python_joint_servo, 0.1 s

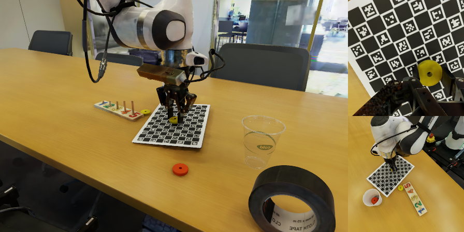R joints -7 27 -5 -115 3 142 0, 593 -125 34, 0 0 -100, 25 97 0, 37. Camera -9 -370 352, 83 35 -43, 39 -92 1
arm.servo_j([-0.130, 0.464, -0.083, -2.008, 0.051, 2.481, 0.004])
arm.gripper.move(0.037)

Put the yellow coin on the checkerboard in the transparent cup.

arm.servo_j([-0.122, 0.379, -0.092, -2.025, 0.041, 2.417, 0.019])
arm.gripper.move(0.000)
